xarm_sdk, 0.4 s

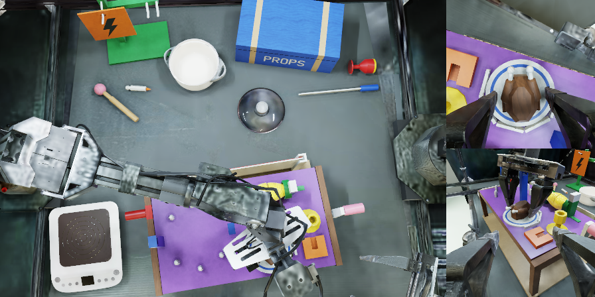R -241 -219 202, 34 94 -9, 94 -34 1, 63. L -192 -71 145, -33 -16 -93, -47 88 1, 57. Camera -163 12 949, 21 1 -98, -2 -100 -1
right.set_servo_cartesian([-241.0, -219.5, 202.1, 176.1, -84.7, 74.1])
right.set_gripper_position(843)
left.set_servo_cartesian([-191.6, -71.2, 145.2, 179.4, -21.6, -151.9])
left.set_gripper_position(767)

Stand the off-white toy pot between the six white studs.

right.set_servo_cartesian([-241.0, -219.5, 202.1, 175.1, -84.7, 75.0])
right.set_gripper_position(846)
left.set_servo_cartesian([-160.8, -54.7, 216.9, 179.5, -20.9, -151.6])
left.set_gripper_position(429)
